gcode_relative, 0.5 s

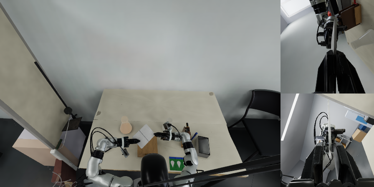R 301 -35 237, 0 96 27, 35 25 -90, 14. L 253 73 242, 15 -97 -19, 39 24 -89, 3. Camera -116 59 1077, 68 0 -73, -1 -100 -1

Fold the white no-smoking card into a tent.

T1 G91 G1 X0.0 Y12.2 Z3.4 A-0.1 B0.1 C0.0 S13.3
T2 G91 G1 X-0.2 Y-0.2 Z0.7 A-0.3 B0.0 C-0.1 S0.0
